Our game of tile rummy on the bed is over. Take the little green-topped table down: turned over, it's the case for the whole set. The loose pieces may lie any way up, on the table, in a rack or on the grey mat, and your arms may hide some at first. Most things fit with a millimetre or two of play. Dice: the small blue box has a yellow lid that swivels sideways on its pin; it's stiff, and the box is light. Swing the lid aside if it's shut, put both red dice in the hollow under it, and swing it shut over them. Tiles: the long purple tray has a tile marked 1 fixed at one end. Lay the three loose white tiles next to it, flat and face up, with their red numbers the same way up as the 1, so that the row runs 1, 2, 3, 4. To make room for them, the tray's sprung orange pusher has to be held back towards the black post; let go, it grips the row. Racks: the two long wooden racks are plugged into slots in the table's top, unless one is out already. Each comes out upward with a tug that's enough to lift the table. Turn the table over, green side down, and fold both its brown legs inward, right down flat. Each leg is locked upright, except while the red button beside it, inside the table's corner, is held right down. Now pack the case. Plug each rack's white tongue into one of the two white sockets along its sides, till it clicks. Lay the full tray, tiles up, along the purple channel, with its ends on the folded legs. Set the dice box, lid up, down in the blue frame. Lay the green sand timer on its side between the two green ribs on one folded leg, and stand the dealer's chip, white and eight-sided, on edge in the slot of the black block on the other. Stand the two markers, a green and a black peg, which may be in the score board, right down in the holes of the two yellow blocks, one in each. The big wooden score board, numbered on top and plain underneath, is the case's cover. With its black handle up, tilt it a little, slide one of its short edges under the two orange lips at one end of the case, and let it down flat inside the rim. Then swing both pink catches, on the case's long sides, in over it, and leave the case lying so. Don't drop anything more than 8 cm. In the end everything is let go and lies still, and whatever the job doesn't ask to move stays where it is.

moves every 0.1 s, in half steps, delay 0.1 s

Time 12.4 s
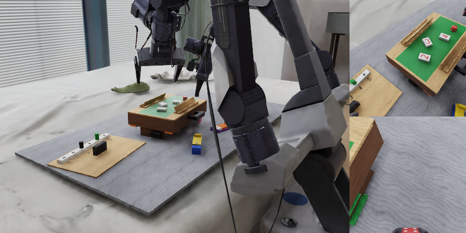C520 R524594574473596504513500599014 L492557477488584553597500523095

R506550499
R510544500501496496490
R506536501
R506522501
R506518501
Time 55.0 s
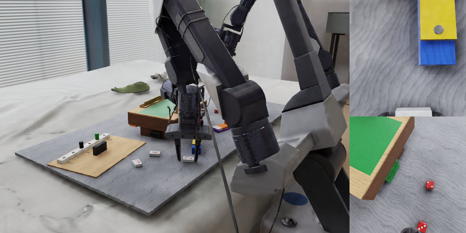C520 R540581565470595493500507600000 L514608461501599513600500491039

R455498464496468520500 L498458500
R457504462494468517500 L498438500
R463504465495472515500 L496424507506500499481
R466504470495476513500 L495418511509502496481
R471504473498478510500 L493420513509502496489
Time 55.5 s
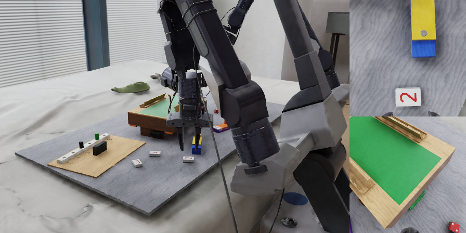C520 R530579556458589480473509596000 L515598458504599510599497489027

R469504475497480512500 L493420513509502496500
R467504472495478513500 L497418514510504494500
R471506473495478511500 L495422513509504496500
R471506473497478512500 L492440537510506492500
R469506471497476512500 L493454560511508486500
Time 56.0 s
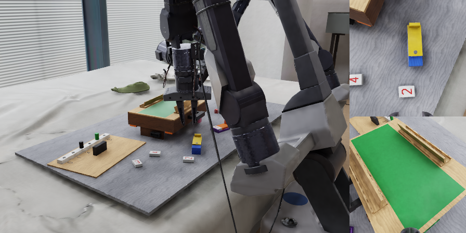C520 R523579551454583469454508589000 L514580461510598514599491487021

R471504473498480510500 L493466562511508488500
R473506476496480509500 L493484562506508489500
R473508474495478511500 L493496568507510487500
R475510476496480509500 L495502571507510485500
R478522477498480510500 L496504567505508485500
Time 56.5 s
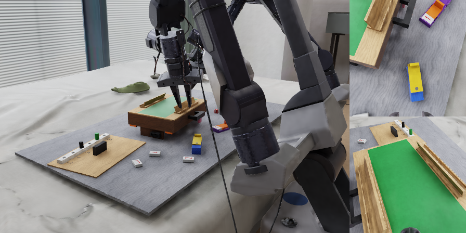C520 R516579545452577458438504578000 L512574477522595522596482478021

R480532479497478512500 L493502570505508487500
R485540482496478509500 L493502570505508487500
R492528490497488503500 L495502571507508487500
R498516502 L494504572507508485500
R498506502 L495502569505508487500
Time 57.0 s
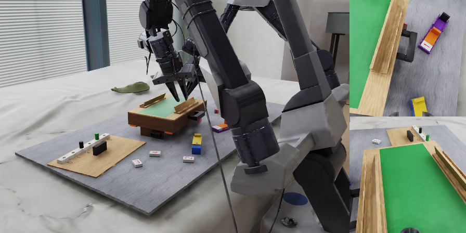C520 R513584540454572449426501567000 L510574494535590525592473471021

R498502502 L495504569505510487500
L498504567505510487500
L495506560505506489500
L499506543504506491500
L499512531504506493500
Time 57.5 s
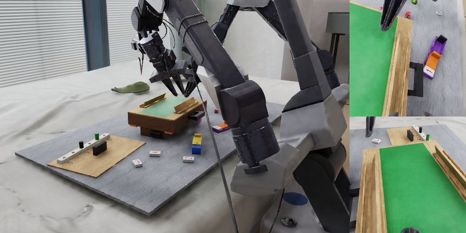C520 R513584540454572449426501567000 L508574510546585527586465464021

L501516525502504492500
L499516522501502494500
L499514516501502496500
L497510514503502497500
L497508512503502497500
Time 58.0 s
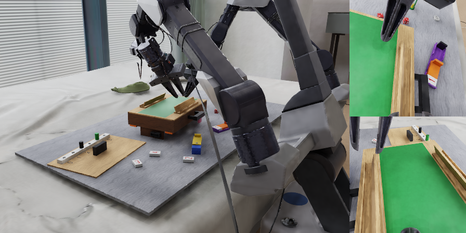C520 R512584540454572449426500568000 L509577515551581527583461460021

L495508511501502496500
L495508511
L495508511501500496500
L499504504
hold
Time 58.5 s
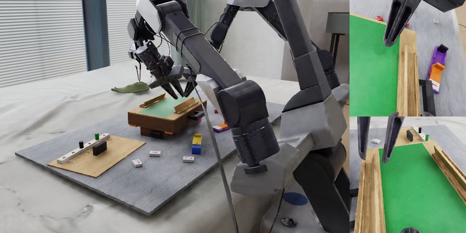C520 R512584541453572449426500568000 L508579518554580527581459458021

hold
L496496499
L498496500
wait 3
R497510497 L511516517
R495518495 L523536534
R496526491 L529542529
R496528489 L525538516
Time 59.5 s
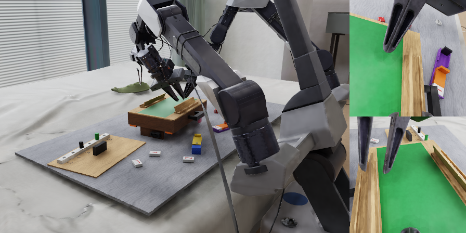C520 R511586540453572449426500568000 L510583522554579528581459458021

R502524492 L511524505
R507522495 L507514504
R507512497 L506506501500502502479
R509510496 L504502501500502502479
R509508496 L504500501500502500492
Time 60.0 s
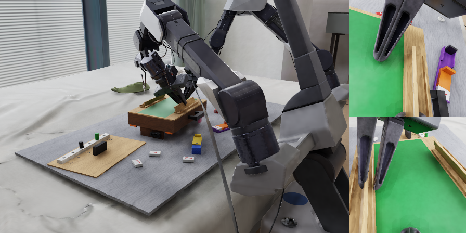C520 R510589540452571449427499568000 L512587523554579528581459458006

R509510496
R509508498 L502504500
R509508498 L502504500
R509508498 L502502500
R509508498 L502502500
R509508498 L502490500
R509508498 L502476500
R509508498 L504460501
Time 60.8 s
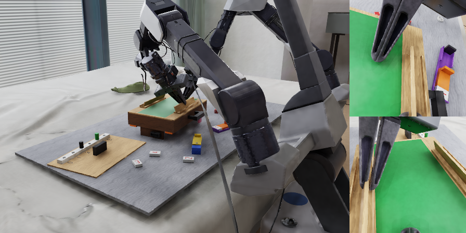C520 R510589540451571449426499568000 L512587523554579527581459458003

R507508497 L503448503
R508498500 L495454476507502506498
R507490504 L484476450512506511498
R507482504 L477490427510506512498
R503474507 L469492428511504515498
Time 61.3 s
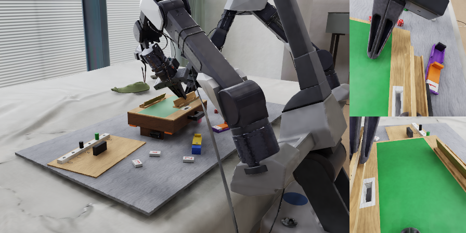C520 R512589539453572448426500567000 L512581516552580528581464453003

R500470508 L471490428513506515498
R496466509 L473490429513504515498
R494472507 L472490430511504515498
R493482505 L473490429511504515498
R491486504 L472492430511504515498
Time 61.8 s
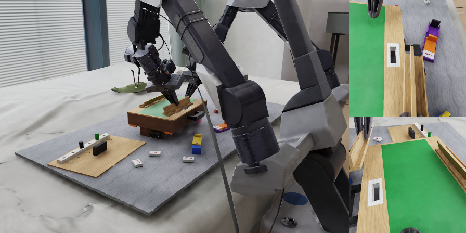C520 R514586540455573448426502567000 L505581499544583533581479445003

R491488504 L473494429511504515498
R491488504 L472494430511504515498
R493490503 L472494430511504515498
R479486502509498506520 L472494430511504515498
R469482501517496508520 L473494427511504515498
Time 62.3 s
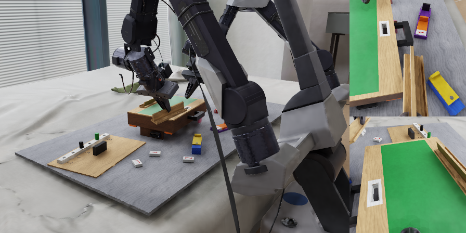C520 R513586541455573449426501567003 L499580482536585539579495438003

R460478497518494510514 L474496429511504515498
R463480492519492508500 L474496429509502514498
R463484492519492506500 L473496429509502514498
R463484492519492508500 L473498429509504514498
R461484492519492508500 L473498429509504514498
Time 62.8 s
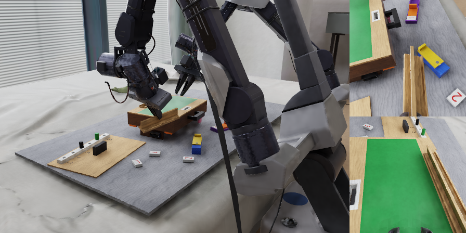C520 R506583542453579461423485562020 L493580465529584546574511433003

R463484490517492506500 L473498427510502512498
R463484490517492508500 L475500425510500512498
R463484492519492508500 L475502425508500512498
R465484492519492506500 L478504424508502510498
R463484490517492506500 L477506427508502510498
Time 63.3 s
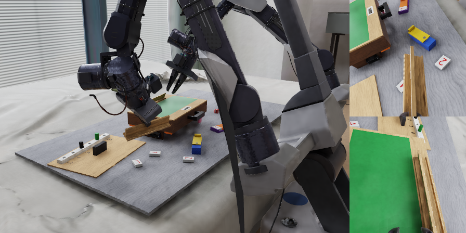C520 R498581542452583473421471554020 L487579448521582553566528430003

R463484490519492508500 L480534442508500510498
R461484490521492509500 L483556455508500510498
R466486488517494506500 L494562464509502506498
R478488489507496506500 L500562480505502503498
R490494492 L502560492503500503498
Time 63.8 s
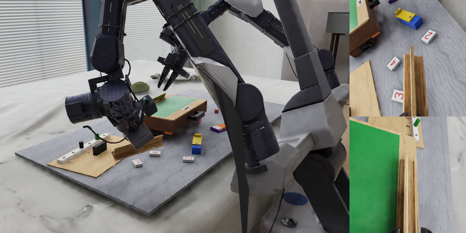C520 R490578542450585484419460543020 L482588436515579559559540430003

R495494495 L506552499504502501498
R495492497 L508542502504502501498
R495492497 L505534503
R495492497 L507522504502502498498
R495492497 L505518503
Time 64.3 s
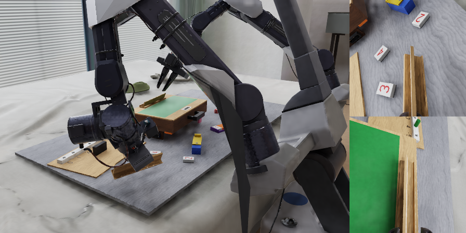C520 R490578542450585484419460543020 L482599436513579560558544431003

R497494497 L503516503
R497494497 L503518503
R497494497 L504518501
R497492497 L504512501
R497492497 L503510503
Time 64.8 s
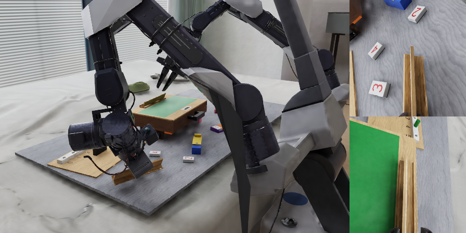C520 R490578542449585484419460543020 L482602435514578561557544431003

R497492497 L503512503
R497492497 L503510503
R497492497 L504504501
R497492497 L504502501
R497492497 L504502501
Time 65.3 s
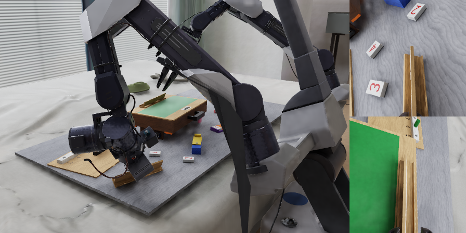C520 R490578542449585484419460543020 L482604436514578561557544431003

R497494497 L503502503
R497494497 L504502501
R497494497 L504502501
R497494497 L503502503
R497494497 L504502501
R497494497 L504502501
R497494497 L503502503
R497494497 L503502503
R497494497 L504502501
R497494497 L502502500
R497494497 L500502500
R497496497 L500502500500500500514
R498496498 L502502500500500500511
R498496498 L502502500500500500507
R497494497
R497494497
R498496498
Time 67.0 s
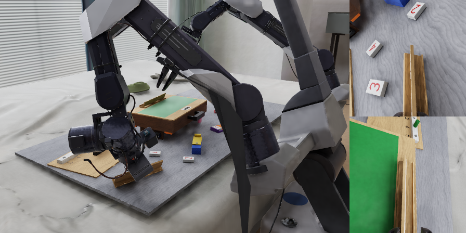C520 R490578542449585484419459543020 L482604436513578561557545431013

R498496498 L499492494
R498496498 L498484489
R497494497 L493468474
R497494497 L485454464
R498496498 L486438479498494498487
R498496498 L490428500499490494487
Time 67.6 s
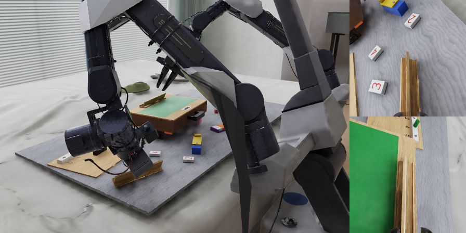C520 R490578542449585484419459543020 L483598431516577561558543431009

R498494498 L492426510499492496500
R498494498 L492448535499490496500
R497494497 L495470560499486494500
R497494497 L503480572501492494500
R498496498 L508486575501494494500
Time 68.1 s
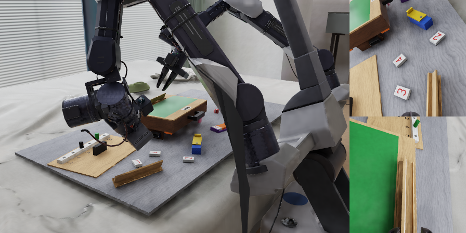C520 R490578542449585484419459543020 L481586438514577562570536439000

R497496497 L506492577499494494500
R498496498 L508496577502496492500
R498496498 L506496577502494492500
R499496496 L508498577500492492500
R497494497 L508496575502494492500
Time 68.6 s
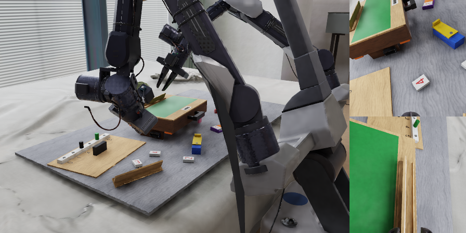C520 R490578542449585484419459543020 L482585456515576563579529446000

R497494497 L508496577502494492500
R498496498 L506498577502492492500
R498496498 L505496579502492492500
R498496498 L508496577502492492500
R497494497 L507498579502492490500
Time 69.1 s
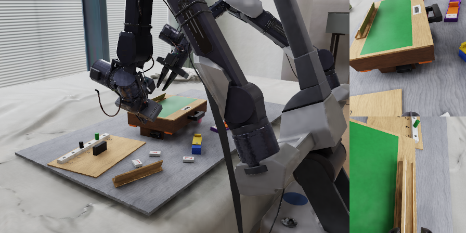C520 R490578542449585484419459543020 L484585474515575564587521455000

R497494497 L508498577502492490500
R498496498 L506500577502492490500
R498496498 L507500579500492490500
R498496498 L506500577500492490500
R498496498 L508500577500490490500
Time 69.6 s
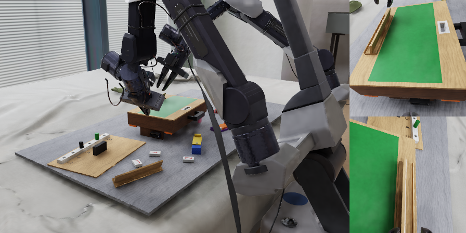C520 R490578542449585484419459543020 L484585492515574566593513464000

L508502575500490490500
L510500576500492490500
L508502575500490490500
L508502577501490488500
L511502574501492488500
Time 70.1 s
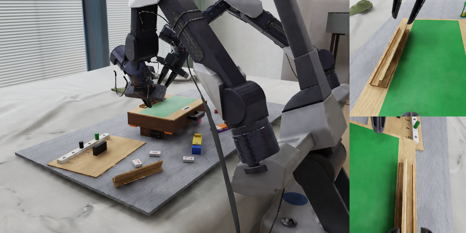C520 R490578541449585484419459543020 L485584511514572567597504475000

R487520483 L508512549499496494500
R475538466 L509520524
R479550467 L506526511
R491552477 L504526511
R495536493 L505522505
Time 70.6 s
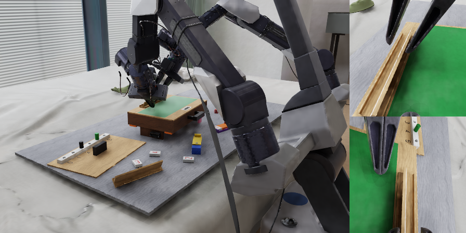C520 R486583536448584483419459542020 L486588519515572567598500478000

R496520499 L504516499
R497510503500502500480 L503510497
R499506504500502500480 L503508497
R499506504500502498493 L502506498
R500504502 L503506497
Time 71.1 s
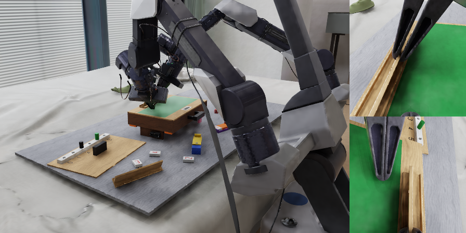C520 R485585535449584483419459542003 L486589520515571569598501478000

R499504504 L503506497
R501506504 L503506497
R501506504 L505506497
R499506504 L503506497
R499490504 L503506497
R501478504 L503506497
R499462506 L502506498
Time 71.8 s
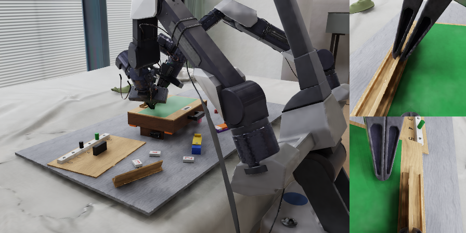C520 R485585535450585483419460543003 L486589520515571569598501478000

R497450503 L503506497
R519452518495504505498 L499498494
R542464534489506506498 L498490491
R563482549488508499498 L498482491
R565490559490510498498 L495476493
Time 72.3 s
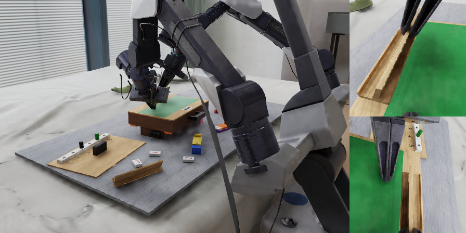C520 R491579537449584480419462545003 L487589519516572568597500477000

R561486556489510502498 L491472496
R562486552487510501498 L491470496
R564488555488512499498 L492480498
R564490555490512500498 L492486500
R562490552490510500498 L494494501
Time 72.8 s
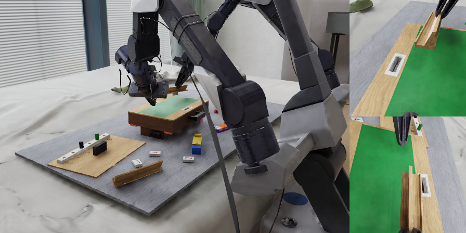C520 R506578548448582474422468554003 L487585518516572567597499478000

R564490553490510500498 L496496501
R564490555490510500498 L496494501
R564492553490510500498 L496494501
R562492552490512500498 L496496501
R565492551490510500498 L496494501
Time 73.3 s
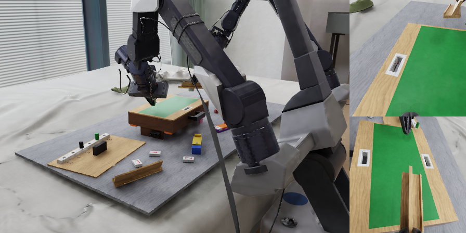C520 R521577558447578468426476563003 L487585518516572567597499478000

R565492551490510500498 L496494501
R564494553490510498498 L496494501
R566494553490510498498 L496494501
R567496551490512498498 L496496501
R567498549490512498498 L496496501
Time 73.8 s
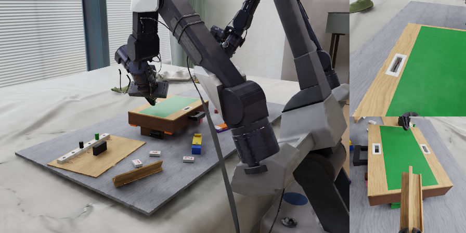C520 R535575569445575463430483569003 L487585518516572567597499478000

R567498547488510497498
R567498549488510497498
R567498549491512496498
R567498549489512495498
R562498544488512497498
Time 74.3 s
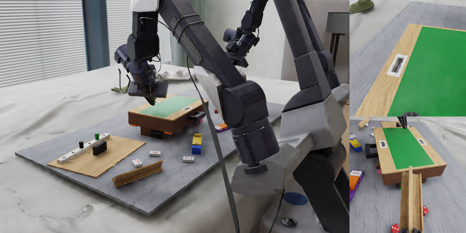C520 R551574579443571458434491574003 L486585518516572567598499478000

R542502534495510497498
R533504528495508497498
R532500523494506499498
R533502528495506497498
R526504522495506497498
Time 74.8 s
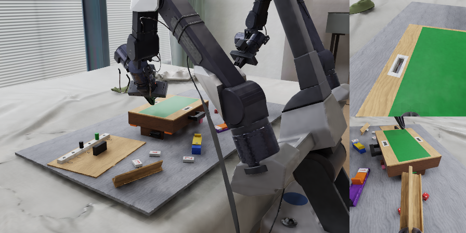C520 R560573586441568457437496578003 L486585518516572567598500478000

R520504519495506497498
R517504514
R515502514496504499498
R516502512
R518502512
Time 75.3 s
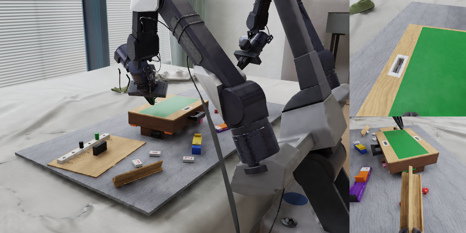C520 R564573589441567456439498579003 L486585518516572567598500478000

R516502512497504497498
R508502508
R505502505
R503502503
R503502503
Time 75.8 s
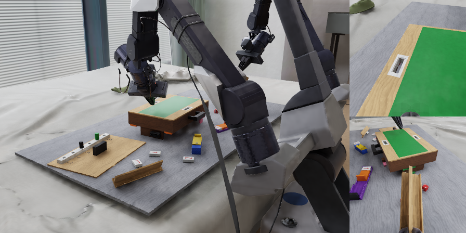C520 R566573590441567455440500580003 L486585518516572567598500478000

hold
hold
hold
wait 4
L504484499495512511540
L511468498489522522540
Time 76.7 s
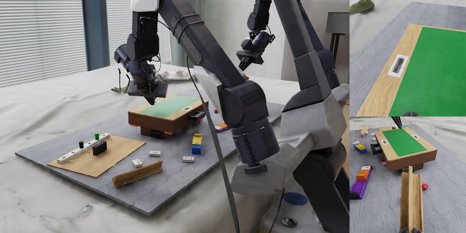C520 R567573590441567456440500580003 L486585517516573566597501476005

L520466504490524527540
L531474507492526527540
L536490502488526526540
L541496501486526526533
L540496503488526526517
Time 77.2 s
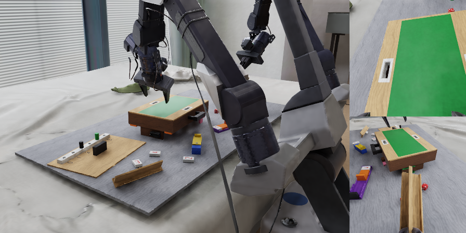C520 R567573590441567456440500580003 L490580516509583555588520456079

L542494503491526525506
L541496501489526524500
L543498499488526526500
L543500499488526526500
L545500500489528524500
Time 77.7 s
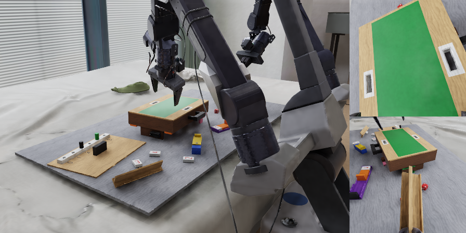C520 R567573590441567456440500580003 L498580516498590544569533436090

L543500499487528524500
L544502497486526526500
L543502499488526526500
L545504500487528524500
L545504500486528526500
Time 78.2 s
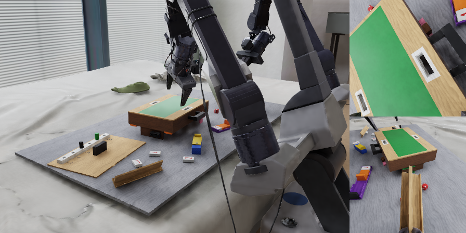C520 R567573590441567456440500580003 L505579515484592536544539419090

L545504500486526526500
L545504500486526526500
L546506498486528526500
L546506496487528524500
L544504495486528526500
